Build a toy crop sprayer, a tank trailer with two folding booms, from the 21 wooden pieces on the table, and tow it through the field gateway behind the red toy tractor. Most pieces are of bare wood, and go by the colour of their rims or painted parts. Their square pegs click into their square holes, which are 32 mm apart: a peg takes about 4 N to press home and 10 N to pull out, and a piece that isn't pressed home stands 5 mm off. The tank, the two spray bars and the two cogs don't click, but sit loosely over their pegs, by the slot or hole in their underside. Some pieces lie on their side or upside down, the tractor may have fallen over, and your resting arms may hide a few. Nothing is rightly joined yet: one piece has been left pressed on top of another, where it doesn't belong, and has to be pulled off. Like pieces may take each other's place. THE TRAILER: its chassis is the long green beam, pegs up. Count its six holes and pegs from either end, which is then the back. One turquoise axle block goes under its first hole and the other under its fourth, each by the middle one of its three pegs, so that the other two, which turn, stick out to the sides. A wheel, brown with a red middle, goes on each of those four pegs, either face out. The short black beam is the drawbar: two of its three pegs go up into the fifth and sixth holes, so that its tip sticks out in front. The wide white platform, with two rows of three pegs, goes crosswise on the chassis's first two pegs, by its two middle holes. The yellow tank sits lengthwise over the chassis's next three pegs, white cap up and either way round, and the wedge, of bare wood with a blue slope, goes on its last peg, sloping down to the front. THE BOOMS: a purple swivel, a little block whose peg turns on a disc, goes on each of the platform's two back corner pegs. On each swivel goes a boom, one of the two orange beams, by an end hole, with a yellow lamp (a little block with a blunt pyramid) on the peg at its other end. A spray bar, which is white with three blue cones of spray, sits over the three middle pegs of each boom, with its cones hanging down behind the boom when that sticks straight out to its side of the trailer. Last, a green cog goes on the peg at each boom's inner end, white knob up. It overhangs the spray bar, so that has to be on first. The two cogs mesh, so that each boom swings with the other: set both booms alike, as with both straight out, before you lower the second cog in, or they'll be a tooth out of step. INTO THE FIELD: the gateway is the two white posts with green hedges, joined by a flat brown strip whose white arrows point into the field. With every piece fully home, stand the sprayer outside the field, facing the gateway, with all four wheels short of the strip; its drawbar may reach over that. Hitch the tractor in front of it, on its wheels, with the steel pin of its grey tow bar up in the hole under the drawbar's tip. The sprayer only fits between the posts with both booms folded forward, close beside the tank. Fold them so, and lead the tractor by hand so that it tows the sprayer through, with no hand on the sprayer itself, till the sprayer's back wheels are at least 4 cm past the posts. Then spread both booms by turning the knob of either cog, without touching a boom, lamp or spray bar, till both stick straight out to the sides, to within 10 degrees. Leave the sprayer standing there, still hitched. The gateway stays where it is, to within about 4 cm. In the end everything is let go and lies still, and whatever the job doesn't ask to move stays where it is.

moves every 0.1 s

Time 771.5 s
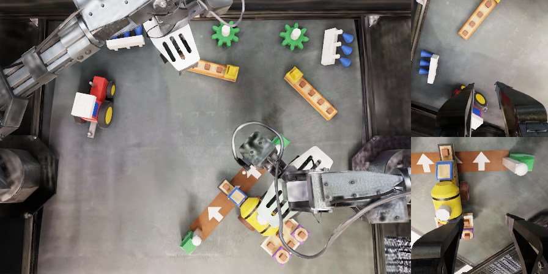C583 R539674241501600501570499572052 L484661308500600502553502415027

R510501527
R513501529500500499500
R515501538
R512502527
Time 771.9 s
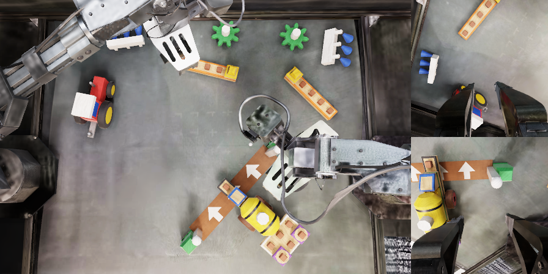C583 R542674253501600501571499570052 L484661308500600502553502415027

R514501526
R517502528
R521502536500501500500
R515501525
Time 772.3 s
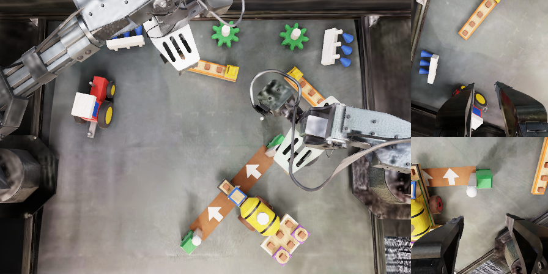C583 R547674264501600501571499570052 L484661308500600502553502415027

R517504523
R520508525
R524509532
R517506522
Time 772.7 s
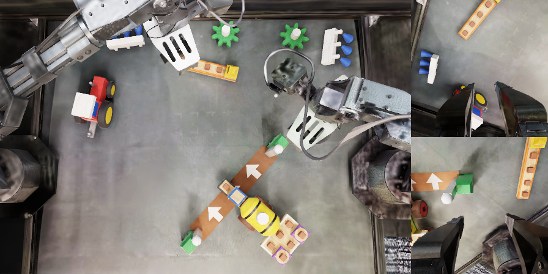C583 R553676273501600501572499570052 L484661308500600502553502415027

R516513518500502500500
R518520517
R522527523
R516518517
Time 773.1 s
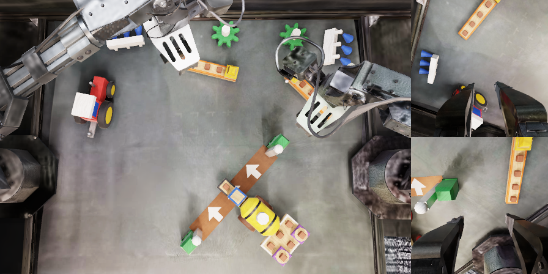C583 R559682280500600501573499569052 L484661308500600502553502415027

R516521513
R519527510
R522532515499501499500
R517524511
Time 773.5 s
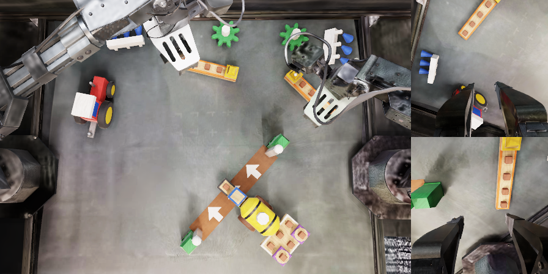C583 R565690285500600501573499568052 L484661308500600502553502415027

R518525509
R520527507
R522529507
R519525506
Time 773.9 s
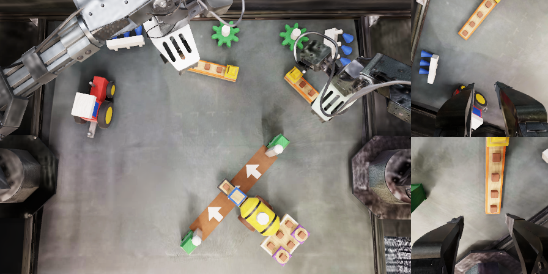C583 R571697289500600501573499568052 L484661308500600502553502415027

R512517502
R509515500
R508516499
R509516499
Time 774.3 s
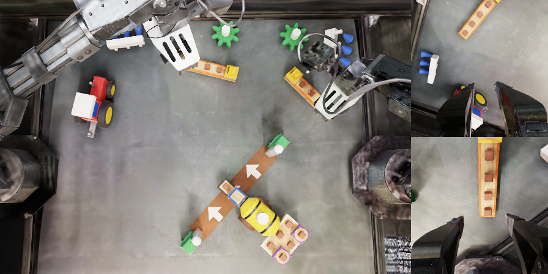C583 R574702290500600501573499568052 L484661308500600502553502415027

R508515498
R507513498
R506513497
R506512498
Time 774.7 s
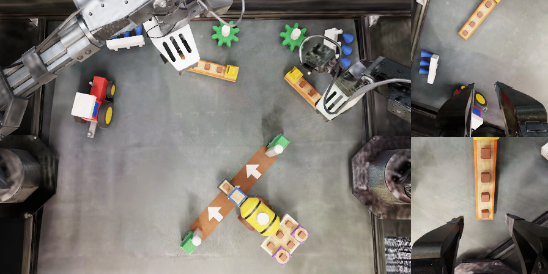C583 R575704290500600501573499568052 L484661308500600502553502415027

R506512498
R505510497
R504508497
R503505497
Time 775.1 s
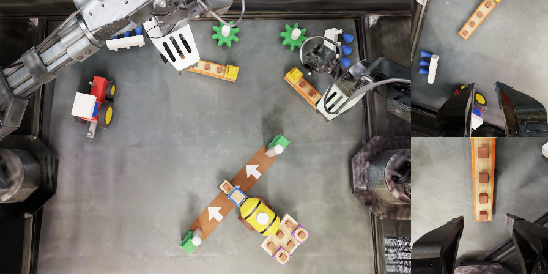C583 R576706291500600501573499568052 L484661308500600502553502415027

R503505497
R503504497
R503505496
R502504497
R503504497
R503505497
R503505496
R502504498
R503505496
R503505496
R502504496
R503505496
R503504496
R502504497
R503504497
R502504496
R502504497
R502503497
R502504496
R502504497
R502504497
R503504497
R503505496
R503504496
R502512496
R502519496
R502523496
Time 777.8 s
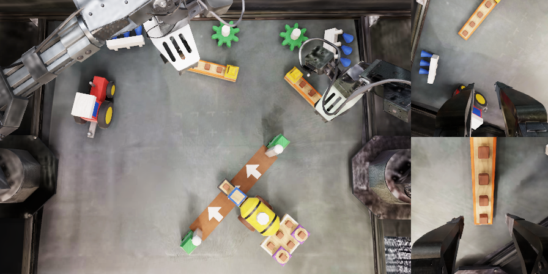C583 R576709291500600501573499568052 L484661308500600502553502415027

R502522495
R502519495
R502516495
R503512495
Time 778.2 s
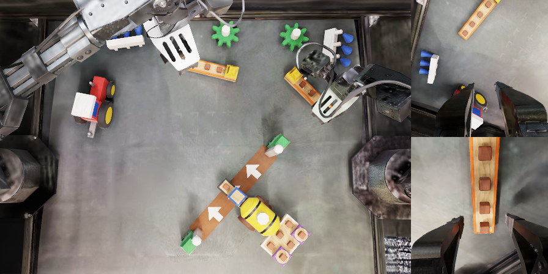C583 R576714290500600501573499568052 L484661308500600502553502415027

R502511495
R503512495
R502513495
R502513495
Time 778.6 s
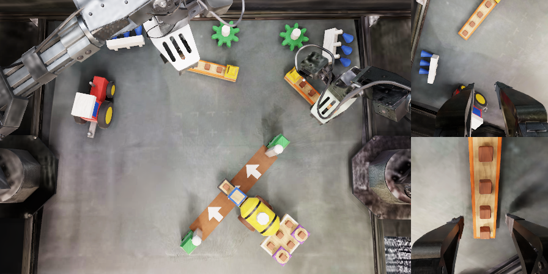C583 R576717290500600502573499568052 L484661308500600502553502415027

R503510494
R503507495
R503505495
R502504495
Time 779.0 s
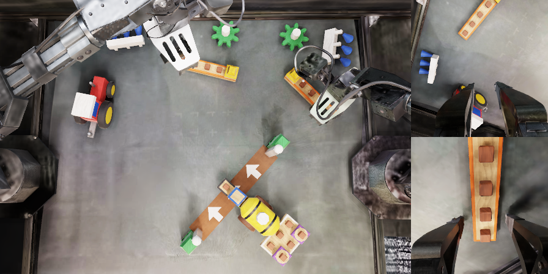C583 R576718290500600502573499568052 L484661308500600502553502415027

R503504495
R502504495498501499460
R502504496499501500460
R503504495499500499461
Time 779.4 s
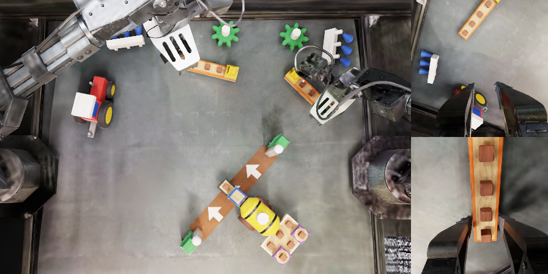C583 R576719290500600501574499568031 L484661308500600502553502415027

R502504495498500499469
R501503495498500500469
R503504495498501499469
R502503495
R502503495
R502503495
R502504495
R502503495
R502504495
R502504495
R502503496
R502503495
R502504495
R502504495
R503504495
R502504494
R503504495
R503504495
R503504495
R502504495
R496486496499498500490
R489468499500496501490
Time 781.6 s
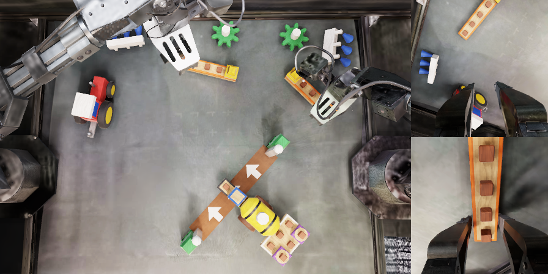C583 R577718290501600501574499568031 L484661308500600502553502415027

R474454494501490501490
R465450487501484501490
R462449479500480501490
R464448477500481501490
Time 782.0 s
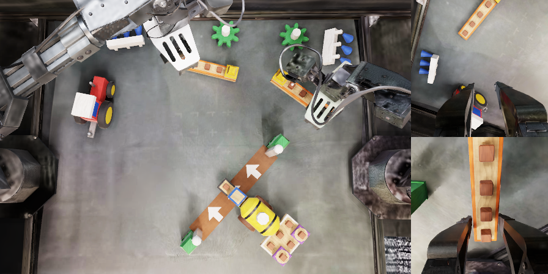C583 R567702287500600501562499578031 L484661308500600502553502415027

R469448473500481501490
R472447470500481501490
R476450465500479501490
R477452462500478501490
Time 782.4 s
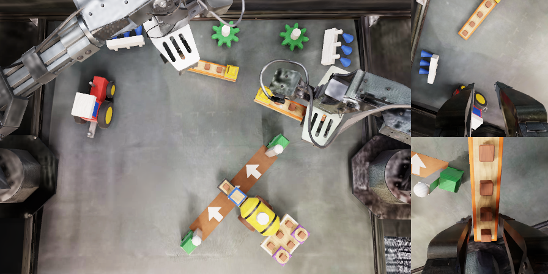C583 R556682277500600501540499592031 L484661308500600502553502415027

R478467461500478500490
R479480461500479500490
R485490470500485500490
R486495470500485500490
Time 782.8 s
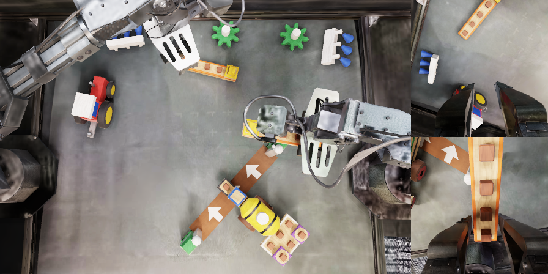C583 R550675265499600501519499598031 L484661308500600502553502415027

R484498466500483500490
R486499470499485500490
R487499467499484500490
R488500465500483500490
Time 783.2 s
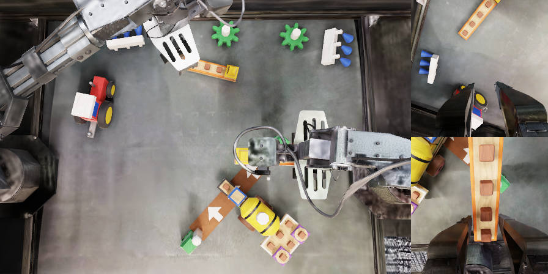C583 R546675257499600501504499600031 L484661308500600502553502415027

R490500467500485500490
R492500464499484500490
R492499463500483500490
R493499467500485500490
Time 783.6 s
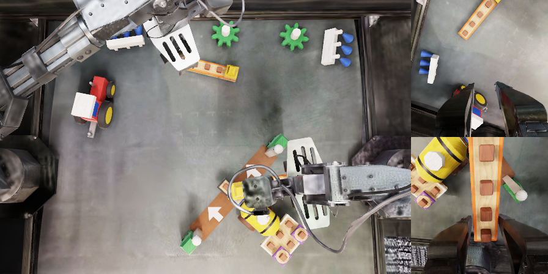C583 R543675244499600501484498599031 L484661308500600502553502415027

R496500463500483500490
R497499461499483500490
R498499465500484501490
R501500463500484500490
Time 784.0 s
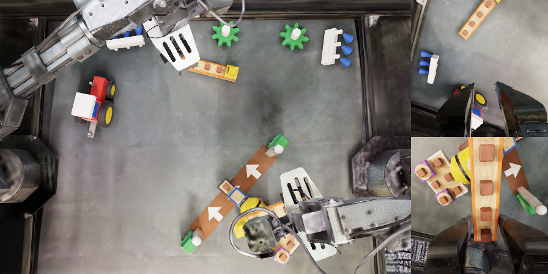C583 R543674233499600501466498594031 L484661308500600502553502415027

R502501460499483500490
R502500463499484501490
R505505463499485500490
R507510462500484499490
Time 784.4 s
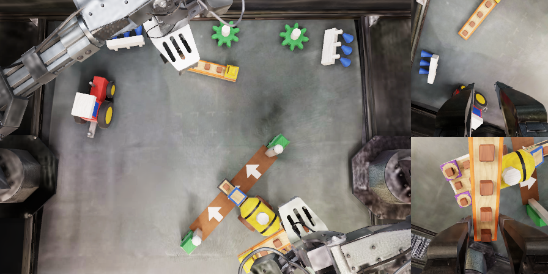C583 R544676221499600501450498587031 L484661308500600502553502415027

R508511463500484500490
R510516465500485500490
R510521470500487500490
R511523474500488499490
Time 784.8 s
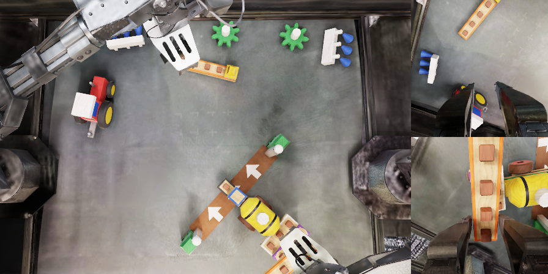C583 R546681210498600501437498577031 L484661308500600502553502415027

R510520479500490499490
R508514487500493499490
R506513490500495499490
R505515494500497499490
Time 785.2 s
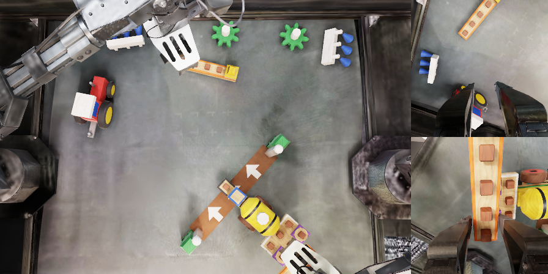C583 R548685206498600501432498573031 L484661308500600502553502415027

R506515494500496499490
R505513494500496499490
R506512495500497499490
R505511495500497499490
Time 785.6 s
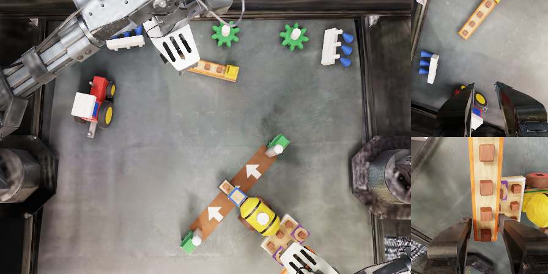C583 R548689205498600501430498571031 L484661308500600502553502415027

R505511494500497499490
R505511495500497499490
R505509496
R505505497
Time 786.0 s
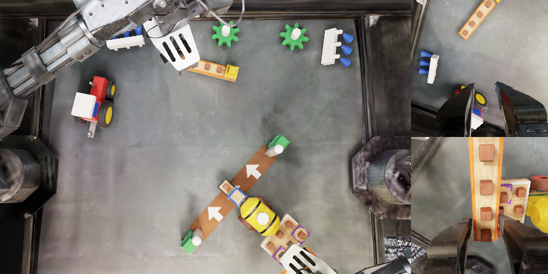C583 R549691204498600501429498570031 L484661308500600502553502415027

R504505498
R503503499
R503503498
R504503498
R505504498
R504503498
R504504499
R504504499
R504503498
R504503499
R504503498
R503503499
R504503499
R504504498
R503503498
R504503498
R503503499
R504503499
R504503498
R504503498
R504504498
R504502498
R504503498
R495503497499499499490
R486501497498500499490
R486500497
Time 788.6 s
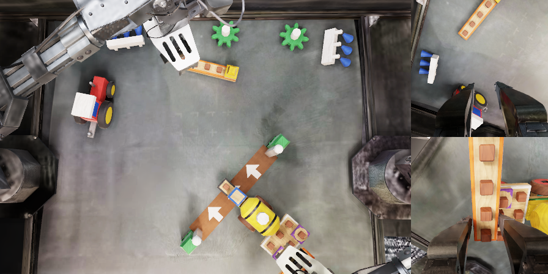C583 R547692203499600501428499570031 L484661308500600502553502415027

R485500498
R486500497
R486500497
R488500498
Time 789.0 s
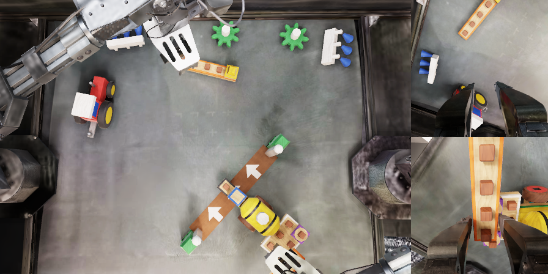C583 R542692202499600500429499570031 L484661308500600502553502415027

R490500497
R491501498
R491501497498500500490
R490501497
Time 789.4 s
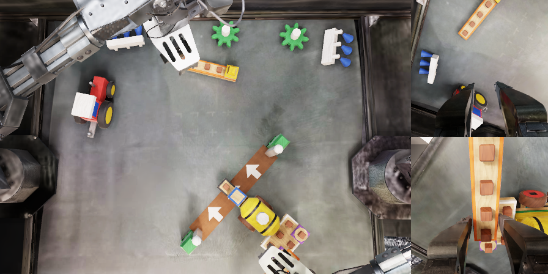C583 R540693202499600500429499570031 L484661308500600502553502415027

R492501498
R495500498
R497499498
R497498497
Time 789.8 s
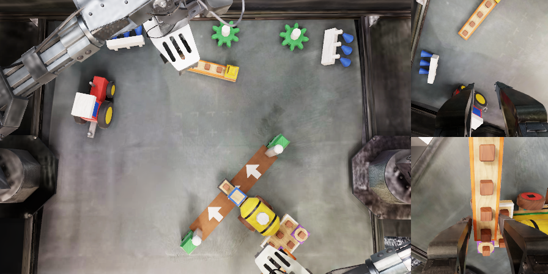C583 R538693202499600500429500570031 L484661308500600502553502415027

R498499498
R499498497
R499499498
R499499497
R499499498
R499498498
R498499498
R499498498
R499499497
R499499497
R498499498
R498498498
R499498499
R500502500
R502506501500499500490
R502507501
R503509502
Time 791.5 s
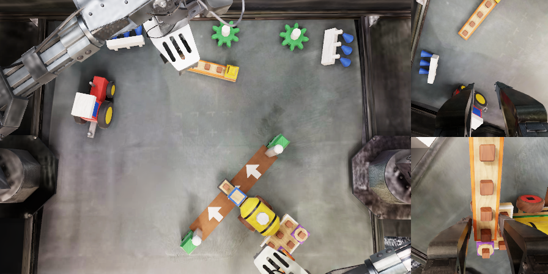C583 R537694202498600499429500570031 L484661308500600502553502415027

R503509501
R503508502
R503508502
R503508502
R504511503
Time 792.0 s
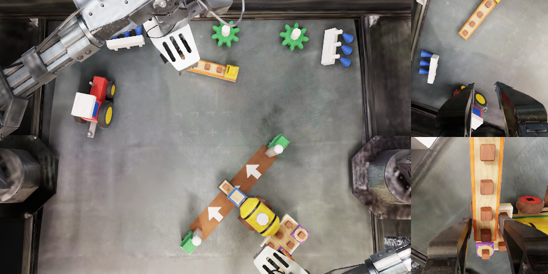C583 R537694201498600498429500570031 L484661308500600502553502415027

R506515504501499497490
R506519505502499496490
R508522504502500495490
R508522506503500495490
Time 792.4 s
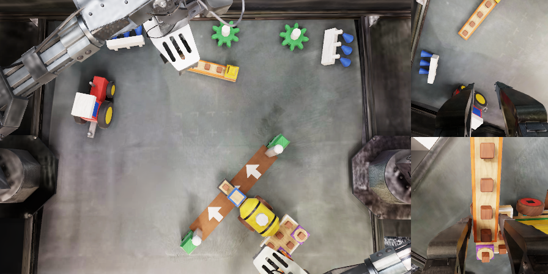C583 R537694201497600497428500570031 L484661308500600502553502415027

R509520506503500495490
R508514505502500496490
R508513506502500496490
R507512506502500496490
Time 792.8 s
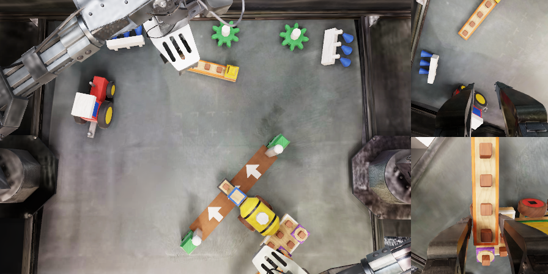C583 R537696201498600498428500570031 L484661308500600502553502415027

R505504503501500498490
R502495500500500500490
R501496501
R502497500
R501498500
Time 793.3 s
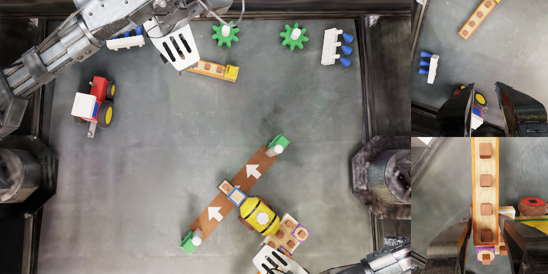C583 R537696202499600499428500569031 L484661308500600502553502415027

R501497500
R501498500
R500497500
R501498500
R501498500
R501497499
R500498500
R501498499
R501497499
R501498500
R501498500
R501497500
R501498500
R501497499
R501497499
R500490500
R501483499500501499490
R500483499
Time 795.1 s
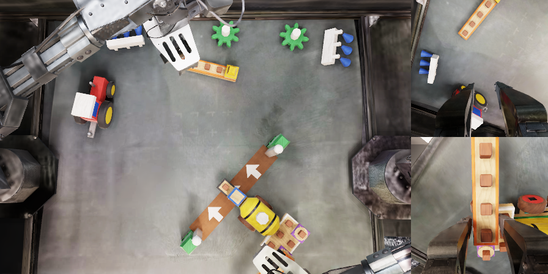C583 R538695202500600500428500569031 L484661308500600502553502415027

R500487498
R500491499
R500493499
R500493499
R499493499
R499494499
R499494498
R499494499
R499494499
R499494498
R500494498
R499494499
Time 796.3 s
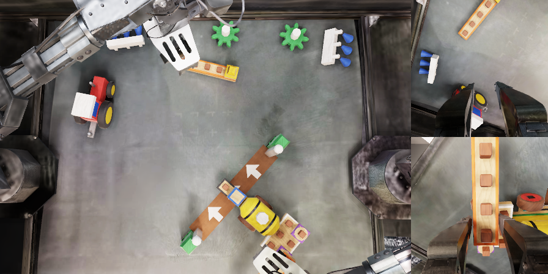C583 R538693202501600500428500570031 L484661308500600502553502415027

R500495500
R499494499
R500495498
R500494499
R500495499
R501496500495500504490
R502497501493500507490
R503498502491500509490
R503499502490499510490
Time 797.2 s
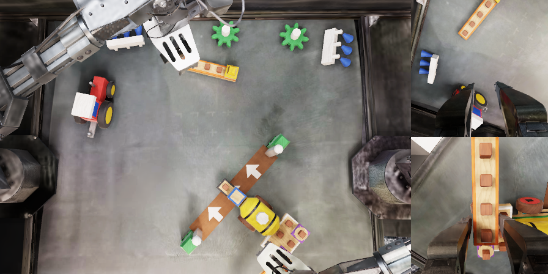C583 R537693202493599492428500569031 L484661308500600502553502415027

R502498500488499511490
R502499501489500511490
R502499501489500511490
R503499501489500511490
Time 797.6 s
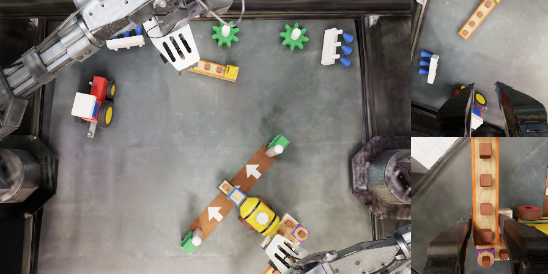C583 R537693201480596479427500569031 L484661308500600502553502415027

R510499501492500508490
R518500501495500504490
R516500500497500501490
R517501500
